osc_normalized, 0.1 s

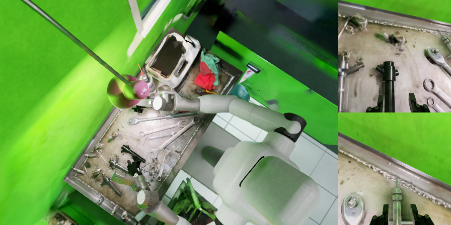R 612 28 77, 59 34 -74, 50 -87 0, 34. L 447 279 98, 68 -24 -69, -1 -94 33, 39. Camera 358 28 1212, 6 -7 -100, -82 -57 -1

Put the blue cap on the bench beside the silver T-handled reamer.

[-0.008, -0.002, -0.003, 0.002, 0.001, -0.005, 0.03, 0.000, 0.000, 0.000, 0.000, 0.000, 0.000, -0.15]
